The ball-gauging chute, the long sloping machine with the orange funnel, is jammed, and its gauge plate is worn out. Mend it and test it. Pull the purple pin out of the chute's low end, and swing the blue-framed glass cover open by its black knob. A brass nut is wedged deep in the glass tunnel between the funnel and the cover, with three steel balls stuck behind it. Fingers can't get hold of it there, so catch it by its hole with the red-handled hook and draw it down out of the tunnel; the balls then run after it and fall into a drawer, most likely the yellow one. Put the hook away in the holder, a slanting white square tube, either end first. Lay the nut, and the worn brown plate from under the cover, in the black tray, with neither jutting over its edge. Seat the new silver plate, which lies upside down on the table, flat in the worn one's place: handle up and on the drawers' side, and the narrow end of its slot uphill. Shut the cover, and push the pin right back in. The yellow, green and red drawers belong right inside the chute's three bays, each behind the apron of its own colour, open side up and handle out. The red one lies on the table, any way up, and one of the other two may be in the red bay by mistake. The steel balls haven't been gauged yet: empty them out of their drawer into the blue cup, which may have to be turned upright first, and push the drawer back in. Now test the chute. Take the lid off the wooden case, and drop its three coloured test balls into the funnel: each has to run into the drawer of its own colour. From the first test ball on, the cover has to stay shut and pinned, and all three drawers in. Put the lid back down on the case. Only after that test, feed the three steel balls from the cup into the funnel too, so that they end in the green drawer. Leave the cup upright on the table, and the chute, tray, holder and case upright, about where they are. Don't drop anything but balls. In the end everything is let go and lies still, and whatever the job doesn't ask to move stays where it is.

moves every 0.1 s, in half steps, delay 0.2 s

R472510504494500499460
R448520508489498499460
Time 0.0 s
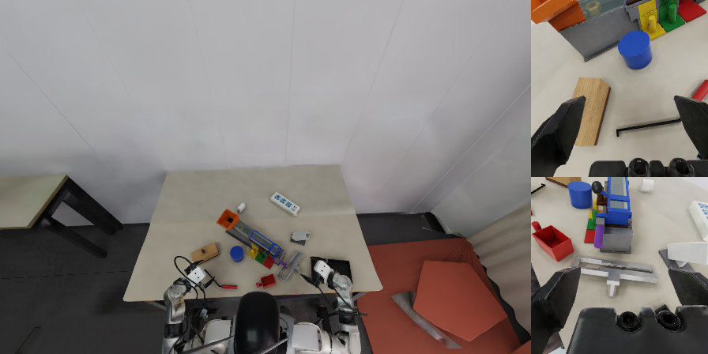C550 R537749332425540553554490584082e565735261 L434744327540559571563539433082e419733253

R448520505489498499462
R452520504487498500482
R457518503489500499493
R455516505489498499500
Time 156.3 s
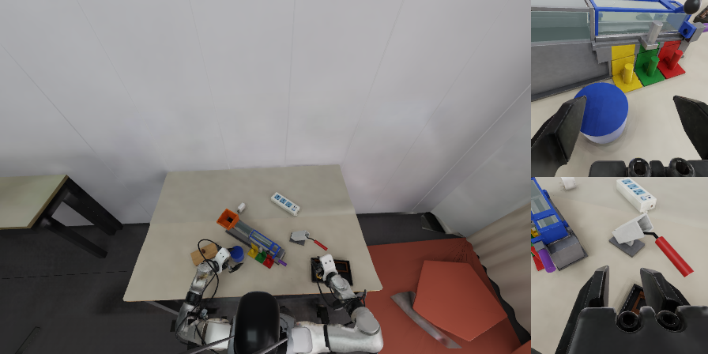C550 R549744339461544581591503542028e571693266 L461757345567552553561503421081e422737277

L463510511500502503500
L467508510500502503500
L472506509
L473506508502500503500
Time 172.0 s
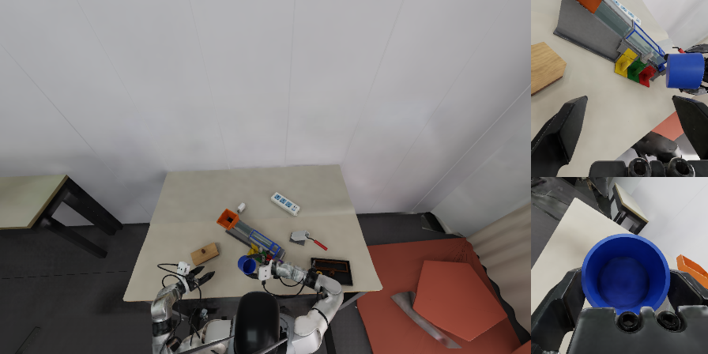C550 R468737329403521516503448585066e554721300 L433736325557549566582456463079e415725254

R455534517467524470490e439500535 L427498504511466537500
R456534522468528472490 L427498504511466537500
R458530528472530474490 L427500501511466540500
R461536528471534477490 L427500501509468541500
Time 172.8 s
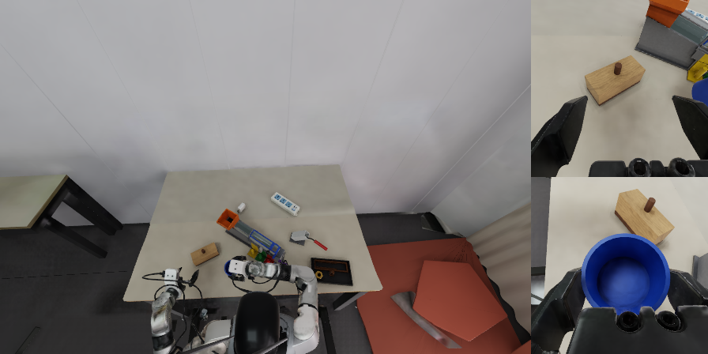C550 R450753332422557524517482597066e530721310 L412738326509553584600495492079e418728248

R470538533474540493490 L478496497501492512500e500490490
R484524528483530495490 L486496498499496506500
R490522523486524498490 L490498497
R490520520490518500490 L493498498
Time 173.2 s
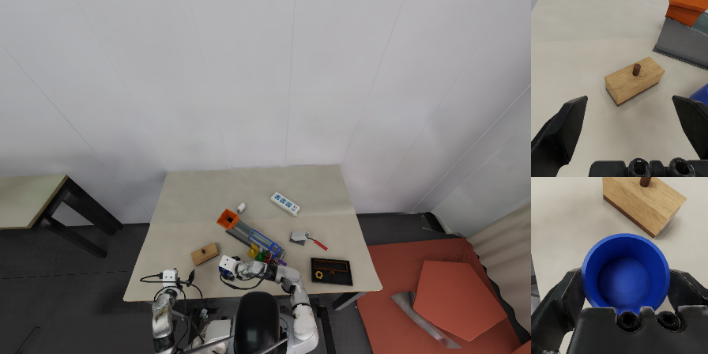C550 R444761335431566529536496593066e518723309 L409738326501552585600502497079e419729246

R486522514488516501490 L492498496
R491514512494512502490 L493498498
R496512511497508502490 L494498499
R498510507 L497498500
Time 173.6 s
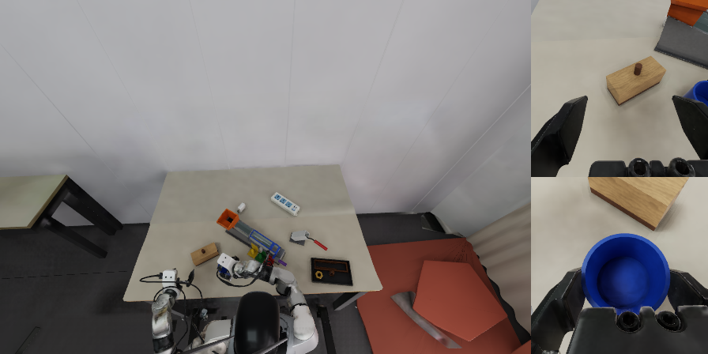C550 R443765336434569531544501590066e514724308 L408738326501552585600502498079e419728246

R499514508 L497500500
R499512506
R498510504
R498510504
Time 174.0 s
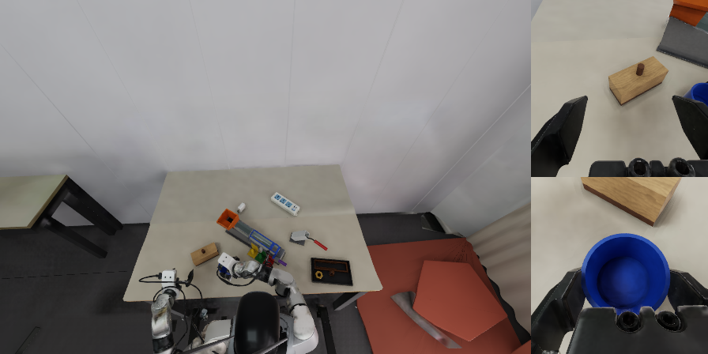C550 R443768338435569532546502589066e513725307 L408738326500552585600503499079e419728246

R498508504
R498506504
hold
hold
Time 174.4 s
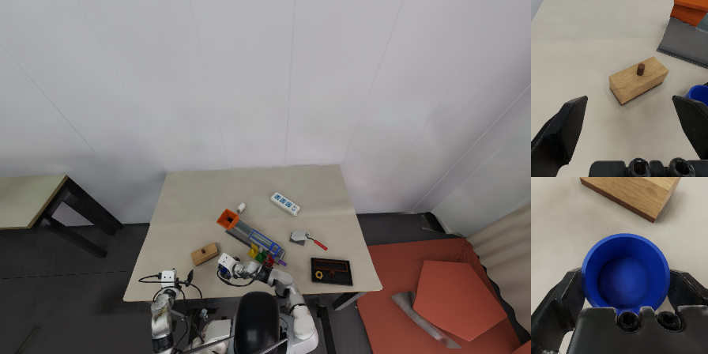C550 R443769338435569532546502589066e513726306 L408738326500552585600503498079e419728246

hold
hold
R498500501500502500516
R500500500500502500516
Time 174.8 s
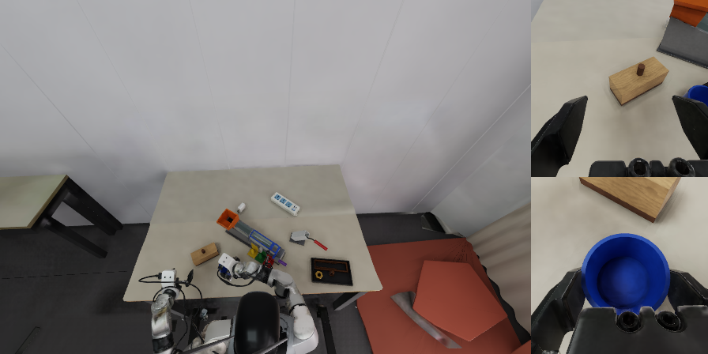C550 R443769338435568532546502589066e513726306 L408738326500552585600503498079e419728246

R500498500500502500514
hold
hold
hold
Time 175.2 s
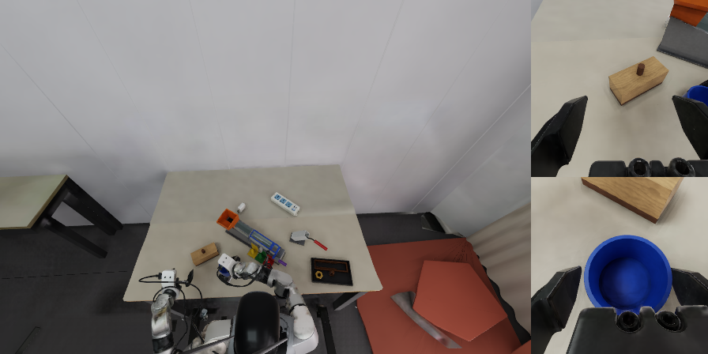C550 R443769338434568532546502589081e512726306 L408738326500552585600503498079e419728246

hold
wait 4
R509484495 L527510512497514502460
R518466491 L551520523494526505460
R525454483 L570528531492538506461
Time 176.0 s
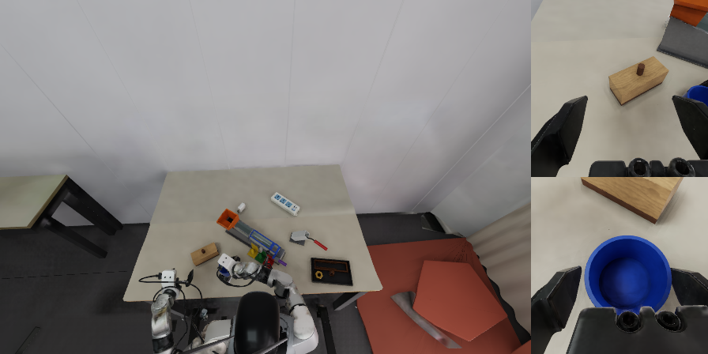C550 R443769338435568533547502588081e514726307 L409738326501553585600503497067e418728247

R523450477 L577528534493540508480
R515462483 L557522524494530505492
R524462486498500501500 L556524522494530505500
R538456490500504503500 L561526526494534505500
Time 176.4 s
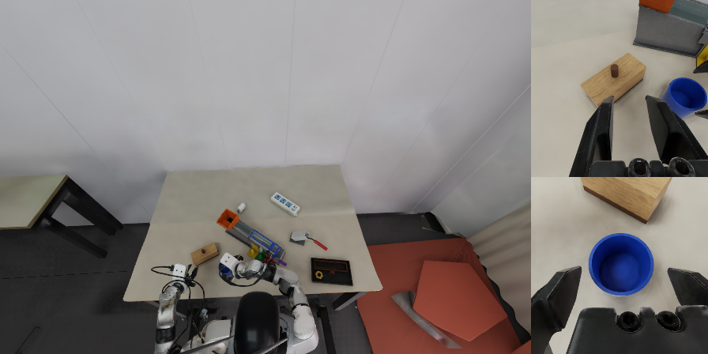C550 R448761336435569533547501588081e519725308 L420743331517557581597506475028e416726251

R534462491 L551522523495528504500
R543466489501506504500 L548522519495524504500
R556468497502510506500 L548522519495524504500
R571464500505512506500 L554522524494528505500
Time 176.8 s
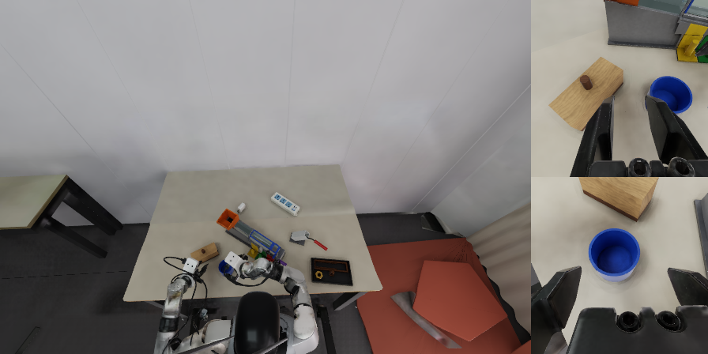C550 R454756335435568535549501587081e526725309 L429747335528560575591507459028e414725257

R569462497505512506500 L554524524494530505500
R570464498505512506500 L553526522492530503500
R573466499503514508500 L553528522492530503500
R547476499502508506500e536512484 L535520513494518505500
